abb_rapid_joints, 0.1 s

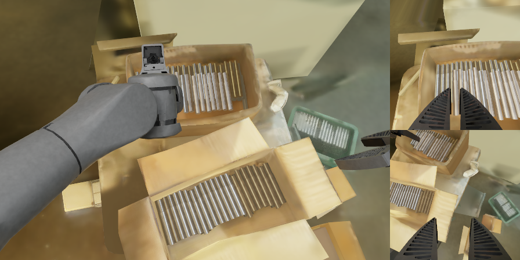R joints 51 -78 -106 -99 71 -69 32, 498 -355 921, 14 28 -95, 50 -85 -17, 71. L joints -34 3 118 -47 -146 24 43, 707 17 799, 46 3 -89, 0 -100 -3, 19. Base. Camera 374 -16 1508, 31 -6 -95, -10 -99 3
T_ROB_R: MoveAbsJ [51.5,-78.3,-105.9,-98.7,70.8,-68.7,31.8], vmax, fine, tool0;
T_ROB_R: g_MoveTo 71.5;
T_ROB_L: MoveAbsJ [-33.9,2.8,118.4,-47.0,-145.9,24.3,42.9], vmax, fine, tool0;
T_ROB_L: g_MoveTo 19.1;
Set_base [0.0,0.0,0.0];

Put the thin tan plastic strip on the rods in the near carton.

T_ROB_R: g_MoveTo 71.8;
T_ROB_L: g_MoveTo 25.1;
